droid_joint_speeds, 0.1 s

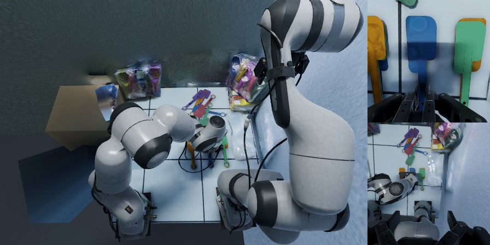R joints -5 -36 -4 -99 -2 63 -9, 271 -321 614, 0 0 -100, 0 -100 0, 90. L joints -46 18 -12 -138 3 154 -61, 248 -164 23, -4 0 -100, 0 -100 0, 15. Camera -171 4 1183, 48 -2 -88, -7 -100 -1

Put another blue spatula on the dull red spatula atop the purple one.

[0.00, 0.00, 0.00, 0.00, 0.00, 0.00, 0.00, 0.00, 0.01, 0.00, -0.01, 0.00, 0.01, 0.00, -0.01, 1.00]
